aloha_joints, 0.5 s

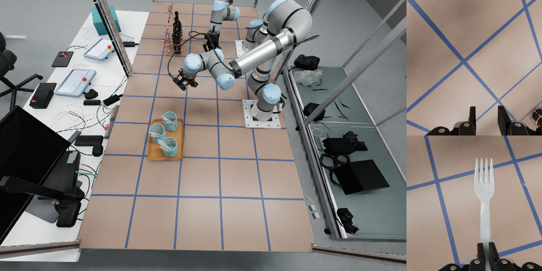R joints 118 -88 113 -131 -77 -45, 381 49 215, 9 33 -94, 96 -27 0, 10. L joints -66 -90 -109 -75 59 -26, 528 315 239, 13 -50 -85, 75 -51 42, 28. Camera 449 1137 1026, -3 -49 -87, -100 -1 4
[-1.147, -1.574, -1.897, -1.307, 1.031, -0.461, 0.32, 2.063, -1.541, 1.980, -2.282, -1.349, -0.794, 0.11]

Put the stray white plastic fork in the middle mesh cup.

[-1.433, -1.497, -1.973, -1.371, 1.008, -1.012, 0.32, 2.063, -1.541, 1.980, -2.282, -1.349, -0.794, 0.00]
